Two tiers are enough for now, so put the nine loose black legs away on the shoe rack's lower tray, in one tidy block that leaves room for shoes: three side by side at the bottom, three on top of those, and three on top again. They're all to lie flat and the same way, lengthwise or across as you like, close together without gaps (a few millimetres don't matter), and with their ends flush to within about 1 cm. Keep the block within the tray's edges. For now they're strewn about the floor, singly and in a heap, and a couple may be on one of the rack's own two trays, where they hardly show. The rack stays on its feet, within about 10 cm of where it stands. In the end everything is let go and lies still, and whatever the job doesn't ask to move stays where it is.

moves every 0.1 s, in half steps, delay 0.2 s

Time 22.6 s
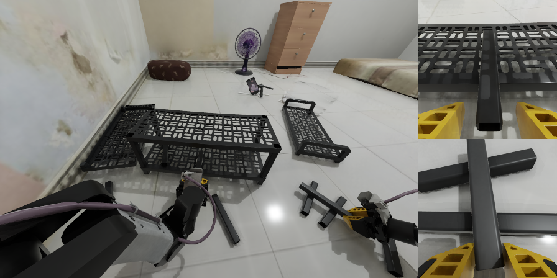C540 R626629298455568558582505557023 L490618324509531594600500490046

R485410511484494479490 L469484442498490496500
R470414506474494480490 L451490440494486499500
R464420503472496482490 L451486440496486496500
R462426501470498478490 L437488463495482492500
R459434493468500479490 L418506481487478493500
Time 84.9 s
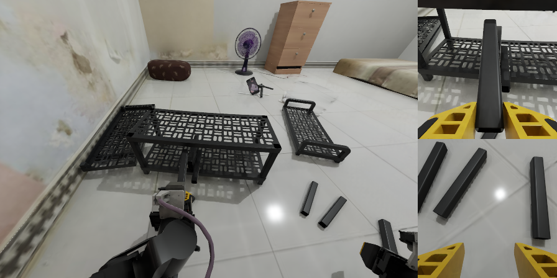C540 R619614268539567563586498449045 L481599302499527596600499502022

R554508451513506493500 L557502537488516501490
R560504455515504489500 L553502556488508499490
R553502463513502489500 L541510555490504501490
R545510482511500491500 L533512553492504499490
R540512499509498491500 L522514550496502498490
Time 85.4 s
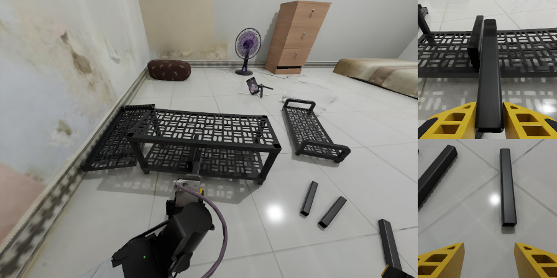C540 R628620255546563563580500441045 L491603309505537593600503493022

R533518505508498495500 L518514547496502498490
R521520510508500501500 L511514537
R513520515508500503500 L507510532
R505522518509500507500 L502508526498500498490
R500524520509500511500 L502506520
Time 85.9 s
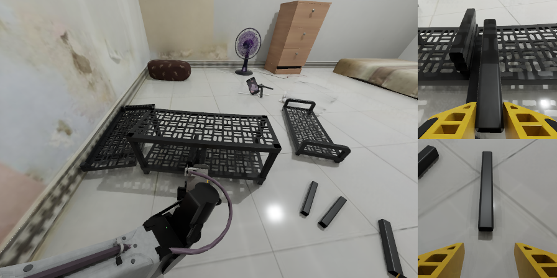C540 R636622253552558563580493440045 L494607319506540591600502493022

R496522522507498511500 L501502516
R496520520507498509500 L499502514
R496522520507498509500 L495502514
R496524520505498510500 L493502515
R496524520505498510500 L495502514
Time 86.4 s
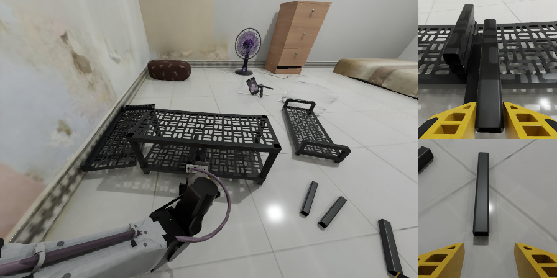C540 R637624255552557563579494440045 L494609322506542591600501493022

R496520518505498510500 L497500508
R493518515505500510500 L498496504
R493516513503500510500 L500492504
R493514513503500510500 L498492504
R493512513503498510500 L498492502
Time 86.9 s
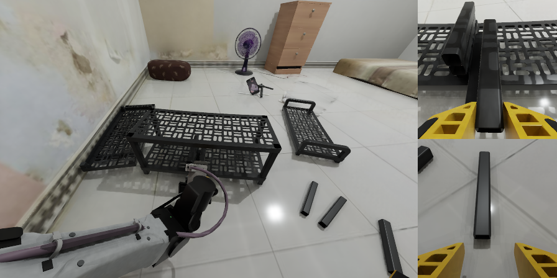C540 R637626256552556564580495440045 L493610323506542590600502492022

R493512511503498510500 L498492502
R493512511503498508500 L498492502
R495512510503498508500 L498492502
R495512510503498508500 L498492502
R495512510503498508500 L498492502
R495512510503498508500 L498492502
R495512510503498508500 L498494502
R495508510503498508500 L500494502
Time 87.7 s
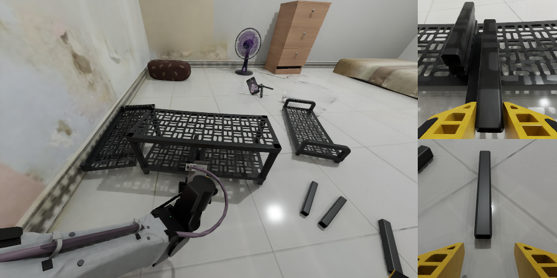C540 R637626256551557564580496440045 L493610323506542590600501493022

R499504506 L500494500
L498496500
R504498502
R504498502
R504498502
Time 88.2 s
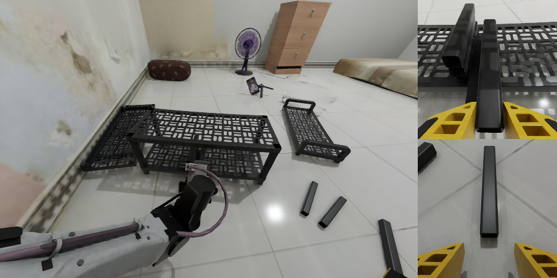C540 R636628257549558565580499440046 L493610324506542591600501493022

R504496502
R504496502
R504496502
R504496502
R504496502
R504496502
R504496502
R506496500
R506496500
R511502507 L492502505
R517508517 L487508507
R524516520 L483516509
R523518516502504500500 L484528505
R519514508 L490536499494504504490
R515512507 L492546495490504505490
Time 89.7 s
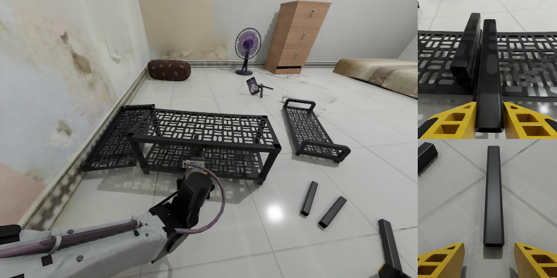C540 R638630261548557566581500442046 L491607327505537593600498496022

R514510505 L491554493489506507490
R512512505 L489556493488506505490
R510508501 L493552491488506505490
R510508503 L495552490487506507490
R512508505 L497552490489506507490
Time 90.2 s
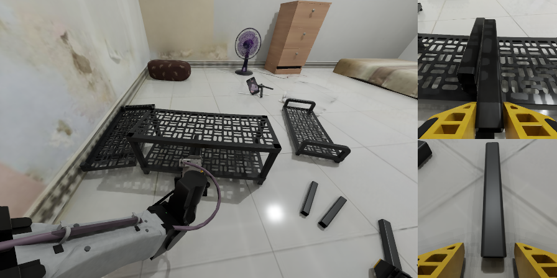C540 R639633263548557566581502441046 L489608328505536593600498496022

R510508503 L497548490488506505490
R510506499 L497548490488504505490
R510504499 L497548490488504505490
R510502499 L497546488488504505490
R510500499 L497544488488504505490
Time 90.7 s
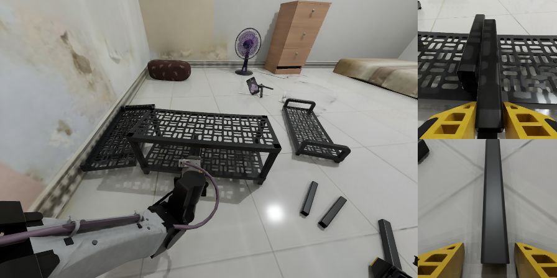C540 R640635264548558566580502441046 L489609329505536593600498496022

R508498497 L499540488490506505490
R510498497 L499540488490506505490
R510496497 L499542486488504505490
R510496497 L499544486489504507490
R510496497 L499544486489504507490
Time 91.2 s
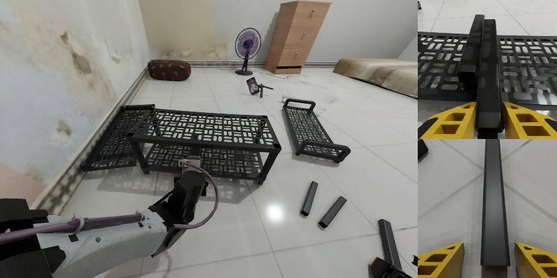C540 R640635264548558566580502440046 L489609329505536593600497496022

R510496497 L499544486489504507490
R510496497 L499542486488504505490
R508496497 L499542486488504505490
R506498498 L499542486488504505490
R504498500 L499542486488504505490
R504498500 L499542486488504505490
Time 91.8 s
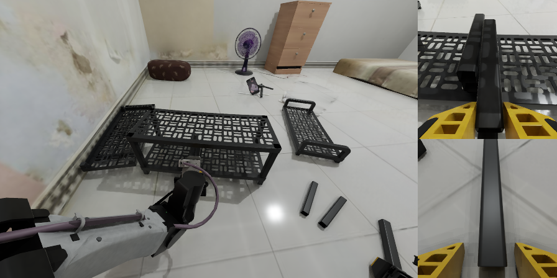C540 R640635264549558566580501440046 L489610329505536593600497496022

L499536486490504505490
R504498500 L499522490492504503490
L502512496
L502506498
hold
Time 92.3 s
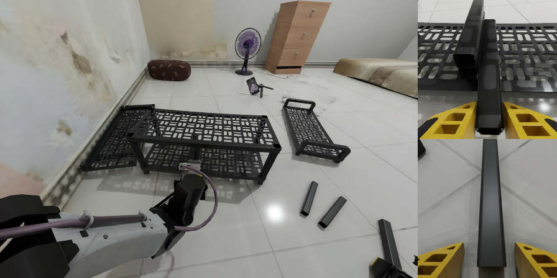C540 R640635264549558566580501440046 L488614328506540591600500494022

hold
hold
hold
hold
hold
hold
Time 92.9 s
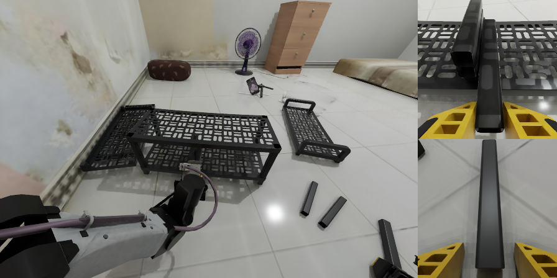C540 R641635264549557566580500440046 L488615327506541591600500493022

hold
R500500500500500500460 L500500500500500500526
R500500500500500500460 L500500500502500500526
R500500500500500500477 L500500500502500500520
R500500500500500500479
R500500500500500500479
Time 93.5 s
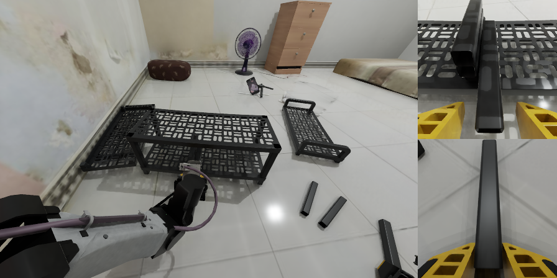C540 R641635264549557566580500440022 L488615328506541591600499493046

R500500500500500500479
R500482500 L499496482
R498466500 L497490466
R489442513498500500490 L497474442
R482422524496498498490 L498452430
